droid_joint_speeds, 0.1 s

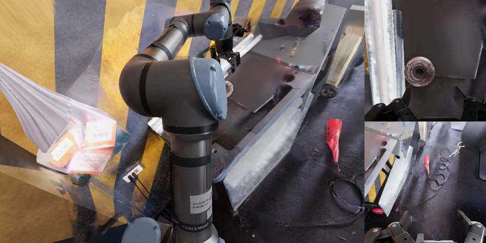R joints -72 -54 -113 -77 81 15, 376 -311 396, 46 -2 -89, 1 -100 3, 88. L joints -74 -128 -61 -82 90 31, 756 326 160, -1 -1 -100, -26 -97 1, 80. Camera 72 8 736, 44 48 -76, 49 -84 -24

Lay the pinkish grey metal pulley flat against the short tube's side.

[0.00, 0.00, 0.00, 0.00, 0.00, 0.00, 0.00, 0.00, -0.01, 0.01, 0.00, 0.00, 0.00, 0.00]
